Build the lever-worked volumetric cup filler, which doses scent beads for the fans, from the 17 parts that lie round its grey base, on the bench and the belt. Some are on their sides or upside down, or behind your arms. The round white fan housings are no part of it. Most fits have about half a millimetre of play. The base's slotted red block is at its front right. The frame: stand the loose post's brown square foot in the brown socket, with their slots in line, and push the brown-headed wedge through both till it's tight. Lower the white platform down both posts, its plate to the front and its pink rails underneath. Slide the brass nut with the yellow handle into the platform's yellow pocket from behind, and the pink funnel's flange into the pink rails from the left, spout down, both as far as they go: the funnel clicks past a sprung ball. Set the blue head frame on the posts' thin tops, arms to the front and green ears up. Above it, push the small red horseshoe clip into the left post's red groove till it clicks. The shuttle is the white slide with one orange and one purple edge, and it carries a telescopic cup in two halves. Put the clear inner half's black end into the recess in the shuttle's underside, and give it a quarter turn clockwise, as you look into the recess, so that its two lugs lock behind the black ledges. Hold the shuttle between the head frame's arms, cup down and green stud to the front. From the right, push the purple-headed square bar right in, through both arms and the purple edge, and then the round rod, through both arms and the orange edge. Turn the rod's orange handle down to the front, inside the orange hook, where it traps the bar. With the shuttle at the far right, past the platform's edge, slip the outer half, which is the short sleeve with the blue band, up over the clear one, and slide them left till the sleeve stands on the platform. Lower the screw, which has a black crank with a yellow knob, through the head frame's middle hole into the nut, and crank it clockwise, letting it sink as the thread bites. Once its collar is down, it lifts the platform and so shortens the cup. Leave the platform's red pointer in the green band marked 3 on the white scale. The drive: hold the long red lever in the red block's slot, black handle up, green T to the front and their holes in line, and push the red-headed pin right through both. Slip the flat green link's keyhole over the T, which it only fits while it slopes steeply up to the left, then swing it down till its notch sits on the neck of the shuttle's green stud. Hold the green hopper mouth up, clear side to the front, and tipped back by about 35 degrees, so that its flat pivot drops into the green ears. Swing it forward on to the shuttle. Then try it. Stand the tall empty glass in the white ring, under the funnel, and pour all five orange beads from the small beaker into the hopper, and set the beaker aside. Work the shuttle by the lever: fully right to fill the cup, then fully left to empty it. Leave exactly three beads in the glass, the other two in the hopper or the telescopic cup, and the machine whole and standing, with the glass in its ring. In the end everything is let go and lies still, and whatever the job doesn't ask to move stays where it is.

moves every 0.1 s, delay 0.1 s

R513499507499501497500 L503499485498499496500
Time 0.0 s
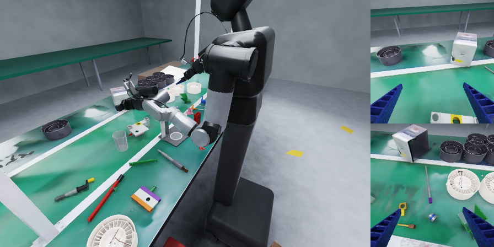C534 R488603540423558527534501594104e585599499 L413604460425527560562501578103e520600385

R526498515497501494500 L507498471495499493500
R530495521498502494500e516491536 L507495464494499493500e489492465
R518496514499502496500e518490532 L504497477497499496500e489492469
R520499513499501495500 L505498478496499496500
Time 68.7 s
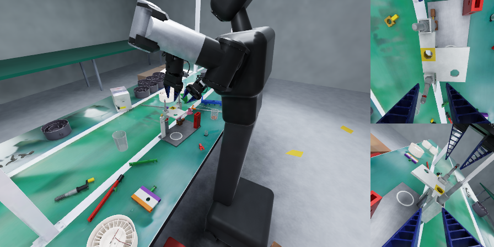C534 R499616488451519415427437528035e597575538 L481602463491599509577513437046e468509402

R487510510516489501500
R487510510515489501500
R487511510515490502500
R486511509515490502500
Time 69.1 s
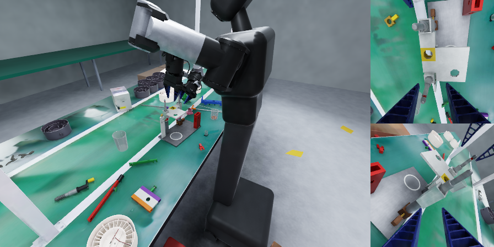C534 R494621492464538415426433501035e585570543 L481602463491599509577513437046e468509402

R487510509516489501500
R486510509516489501500
R486510508515489502500
R487510509515489502500
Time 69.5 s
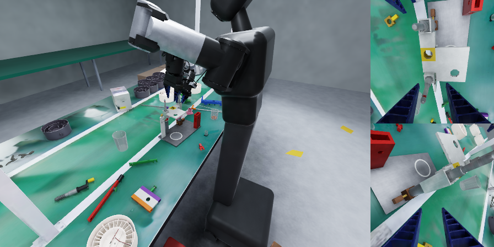C534 R489626496476557421430434473035e572566544 L481602463491599509576513437046e468509402

R487510509515490501500
R486510509515490501500
R487510509515489501500
R487509510515489502500
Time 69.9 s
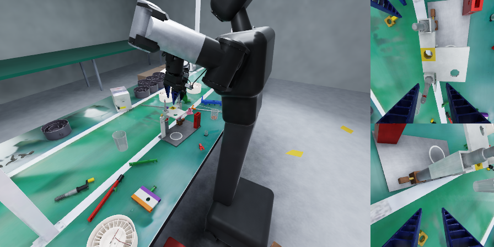C534 R483631500488575435438443446035e559561541 L481602463491599509576513437046e468509402

R486510510515490502500
R487510510516490501500
R487510509516489501500
R486509509515489501500
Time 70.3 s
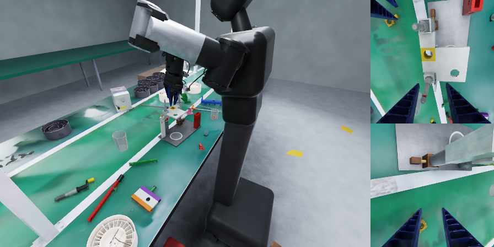C534 R478635504494587450448455427035e550558538 L481602463491599509576513437046e468509402

R487510510515490501500
R487510511515490501500
R487510510515489501500
R487509510515490502500
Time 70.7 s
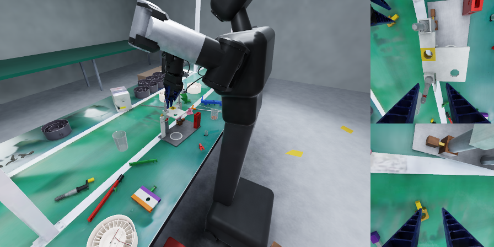C534 R472640508500596473464475410035e541555531 L481602463491599509576513437046e468509402

R488509510515490502500
R493506506509494500500
R494506503506496500500e493504489
R494508507507496501500e494505489
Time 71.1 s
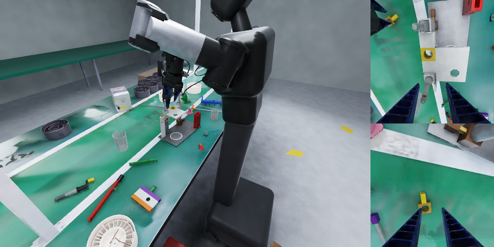C534 R469643510500599487473488404035e536554526 L481602463491599509576513437046e468509402

R495508503506496501500
R497504504504498500500
R497503502503498500500
R498504503503498500500
